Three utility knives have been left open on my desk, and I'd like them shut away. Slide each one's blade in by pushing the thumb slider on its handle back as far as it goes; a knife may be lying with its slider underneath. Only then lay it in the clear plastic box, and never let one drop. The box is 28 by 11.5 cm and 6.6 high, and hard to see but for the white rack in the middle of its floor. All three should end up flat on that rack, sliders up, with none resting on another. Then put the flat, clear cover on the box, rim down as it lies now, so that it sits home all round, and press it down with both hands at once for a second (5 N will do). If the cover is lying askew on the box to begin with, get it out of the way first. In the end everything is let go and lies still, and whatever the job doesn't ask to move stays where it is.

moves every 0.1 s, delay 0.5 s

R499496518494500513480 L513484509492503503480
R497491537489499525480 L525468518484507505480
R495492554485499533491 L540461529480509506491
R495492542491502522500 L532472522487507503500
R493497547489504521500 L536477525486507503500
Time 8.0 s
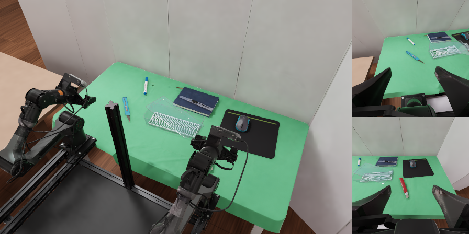C546 R538704412537555575590500456100 L403701478543556571584504446100

R489507555484507520500 L545482531485507505500
R487516566479508521500 L557485538482507507500
R480527566479507519500 L561497540482506508500
R475534563479507517500 L562506540483505508500
R468541556480508514500 L562517535484506508500
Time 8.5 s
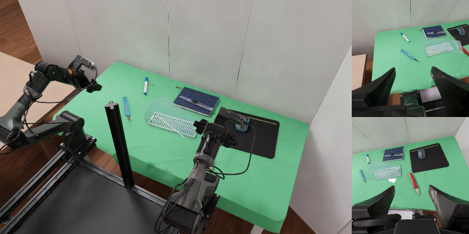C546 R536703426514576564588521456081 L413691486543573554579499439081

R465547551480508511500 L563524529484506508500
R463551544481508508500 L562533524485505508500
R461555539481508506500 L561537521486505508500
R473537525488506504500 L558543516487504508500
R486517513495504502500 L555547512487504508500
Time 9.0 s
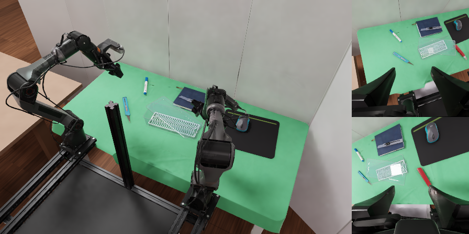C546 R528716452495594532576525439081 L439691504536589527573492432081

R496503506 L551552507488503508500
R498499504 L549555503488503508500
R498499504 L545559499489503508500
R498499503 L543561496489503508500
R499499503 L528540495492502505500
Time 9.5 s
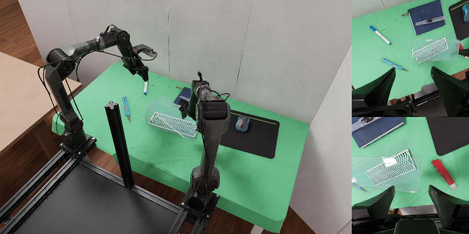C546 R516734465490599511569515429081 L461706513525596509569488429081

L515517496496501502500
L506500496
L504495497
L503496497
L503496497
